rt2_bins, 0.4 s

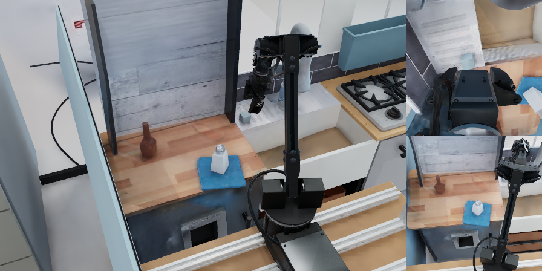R 386 -96 210, 3 17 -99, -99 15 0, 54. Camera -426 306 896, 71 -23 -67, -32 -95 0

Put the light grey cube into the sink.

0 135 128 118 128 128 128 7
